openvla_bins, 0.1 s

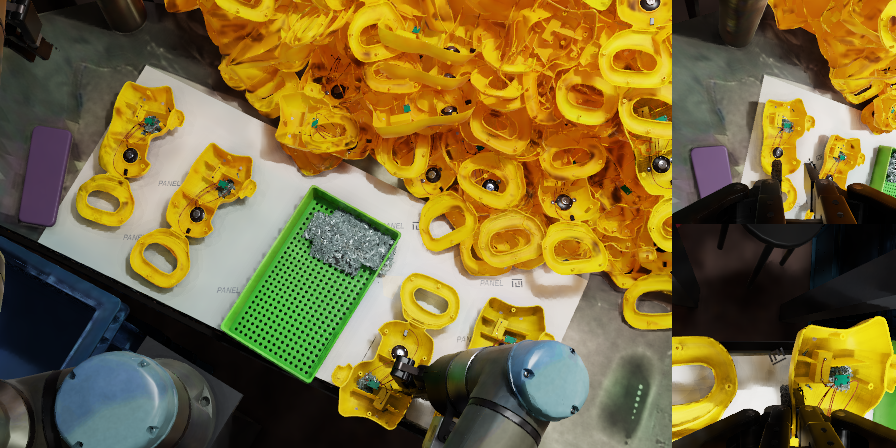R 102 219 940, -32 23 92, -86 -47 -19, 4. L -374 -218 871, 36 30 89, 91 8 -40, 21. Camera 998, 0 -32 -95

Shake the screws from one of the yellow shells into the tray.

127 118 114 135 134 126 0 128 128 128 128 128 128 59
